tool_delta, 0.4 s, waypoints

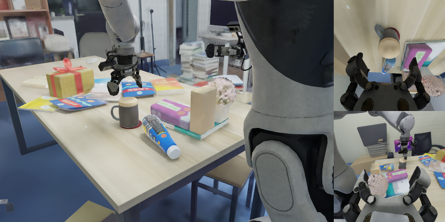R 198 190 1064, -81 -11 -58, -59 8 80, 117. L -157 326 955, -1 100 -1, 71 1 70, 117. Camera 466, 0 39 92, 100 1 0

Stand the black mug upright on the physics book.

R500500500500500500501 L500501541500500499501
